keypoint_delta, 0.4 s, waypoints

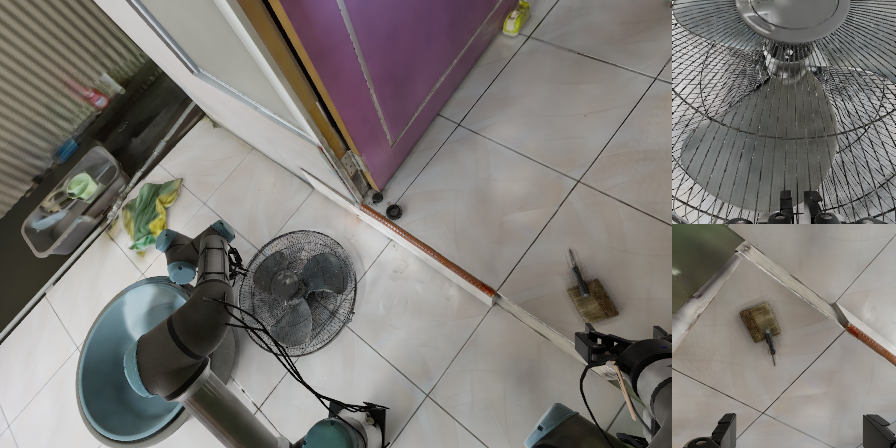R 228 760 87, 4 87 49, -100 -1 9, 88. L -749 1224 392, 37 92 -12, -35 1 -94, 11. Camera 1350, -29 88 38, 95 31 0

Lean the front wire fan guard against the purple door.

L503506499501499504498499496
